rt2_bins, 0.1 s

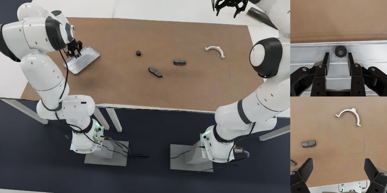R 558 -366 350, -5 -2 -100, -15 -99 3, 88. L 496 562 24, 0 -1 -100, 79 -61 1, 36. Camera -285 29 969, 45 2 -89, 6 -100 1

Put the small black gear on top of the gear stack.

0 128 128 128 128 128 128 1 128 128 128 128 128 128 254
